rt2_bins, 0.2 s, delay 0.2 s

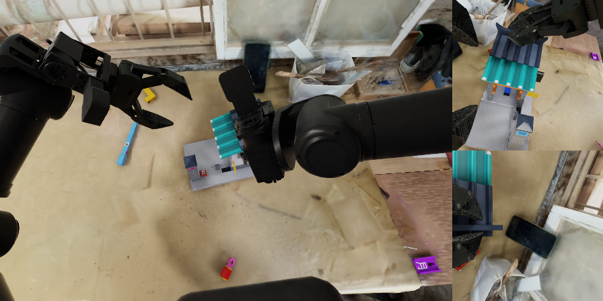R 495 -79 200, 74 -11 -67, 17 -92 34, 18. L 490 90 215, -8 -74 -66, -34 64 -68, 79. Camera 164 16 718, 40 -3 -91, -7 -100 0

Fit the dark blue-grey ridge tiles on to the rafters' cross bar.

0 124 128 132 128 128 128 204 128 128 128 128 128 128 43
